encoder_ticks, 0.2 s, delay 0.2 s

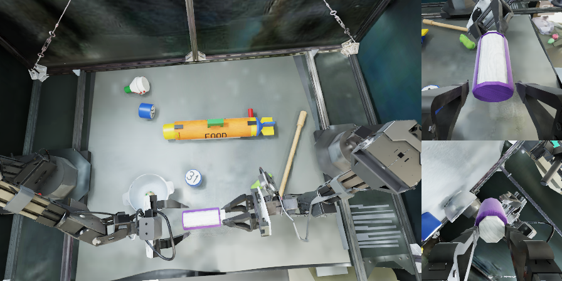R joints 36 23 52 37 -78 36, -158 -50 107, -2 100 -4, -71 1 70, 36. L joints -39 8 46 -67 -42 42, -159 61 105, 4 -90 -44, -100 -2 -6, 61. Camera -181 -17 835, 32 -1 -95, -9 -100 -1
2461,2314,2643,2468,1165,2456,36,1605,2137,2567,1286,1575,2530,61

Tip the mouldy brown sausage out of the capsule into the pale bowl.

2461,2314,2643,2468,1165,2456,19,1610,2152,2555,1294,1580,2525,62
